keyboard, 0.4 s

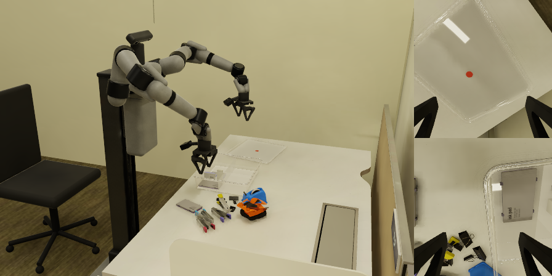R -9 735 1639, 1 100 2, 44 -3 90, 74. L 191 654 2123, 0 100 0, -42 0 91, 89. Camera 850, 0 34 94, 100 0 0

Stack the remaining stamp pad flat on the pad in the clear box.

R> a26 f1 s51 i1 e5 j2
